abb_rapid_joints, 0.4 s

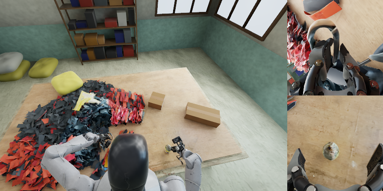R joints -107 -65 124 -125 -39 -36 60, 368 -340 210, 73 39 -57, 47 -88 0, 121. L joints -9 -31 46 -87 100 -3 17, 458 297 88, 40 -48 -78, -57 54 -62, 11. Camera -44 -65 1324, 66 0 -75, 2 -100 1
T_ROB_R: MoveAbsJ [-107.1,-65.2,124.4,-125.1,-38.8,-36.1,60.0], vmax, fine, tool0;
T_ROB_R: g_MoveTo 120.6;
T_ROB_L: MoveAbsJ [-8.8,-30.6,45.8,-86.8,100.1,-3.0,16.8], vmax, fine, tool0;
T_ROB_L: g_MoveTo 10.6;

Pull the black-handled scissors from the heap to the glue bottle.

T_ROB_R: MoveAbsJ [-109.6,-63.4,126.1,-124.3,-37.7,-37.3,57.8], vmax, fine, tool0;
T_ROB_L: MoveAbsJ [-9.4,-28.1,42.7,-83.7,99.2,-4.8,28.9], vmax, fine, tool0;
T_ROB_L: g_MoveTo 0.0;
